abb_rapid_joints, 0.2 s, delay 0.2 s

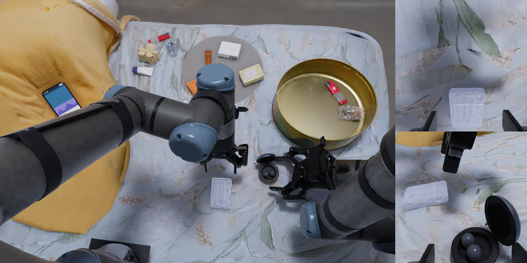R joints -85 -121 -155 23 143 -69, 310 -144 46, 11 81 -58, 99 -14 0, 87. L joints -104 -95 -128 -63 82 -12, 296 2 83, -30 -7 -95, 1 -100 8, 76. Camera 76 -7 802, 41 11 -90, 12 -99 -6
T_ROB_R: MoveAbsJ [-85.4,-120.8,-155.3,23.0,142.9,-69.5], vmax, fine, tool0;
T_ROB_R: g_MoveTo 86.7;
T_ROB_L: MoveAbsJ [-103.8,-95.1,-128.4,-62.5,81.8,-12.5], vmax, fine, tool0;
T_ROB_L: g_MoveTo 75.7;

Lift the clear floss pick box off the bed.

T_ROB_R: MoveAbsJ [-92.1,-86.7,-152.9,-20.2,144.4,-80.5], vmax, fine, tool0;
T_ROB_R: g_MoveTo 87.5;
T_ROB_L: MoveAbsJ [-104.4,-99.6,-132.9,-52.7,81.2,-13.5], vmax, fine, tool0;
T_ROB_L: g_MoveTo 75.3;
